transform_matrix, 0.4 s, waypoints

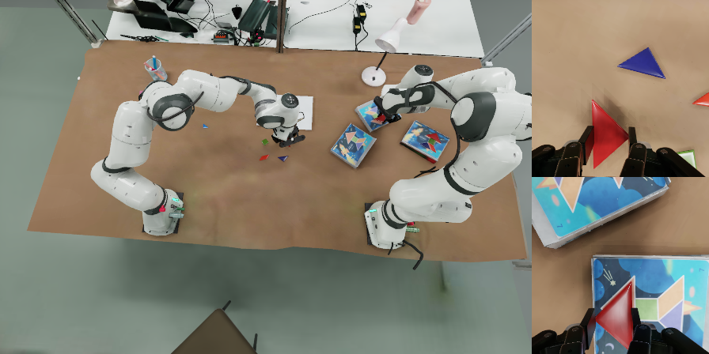R 502 -547 60, -1 0 -100, 85 52 0, 40. L 358 -41 31, 0 0 -100, -42 91 0, 40. Camera -209 18 1172, 31 2 -95, 6 -100 0
right matrix: -0.521 0.853 -0.007 0.502 0.853 0.521 0.001 -0.547 0.004 -0.005 -1.000 0.060; gripper: 0.040
left matrix: -0.909 -0.417 -0.002 0.358 -0.417 0.909 -0.002 -0.041 0.003 -0.001 -1.000 0.031; gripper: 0.040

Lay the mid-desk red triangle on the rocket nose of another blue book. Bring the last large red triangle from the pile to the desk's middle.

right matrix: -0.525 0.851 -0.006 0.503 0.851 0.525 0.004 -0.547 0.007 -0.003 -1.000 0.057; gripper: 0.000
left matrix: -0.910 -0.415 -0.002 0.360 -0.415 0.910 -0.001 -0.043 0.003 0.000 -1.000 0.031; gripper: 0.000
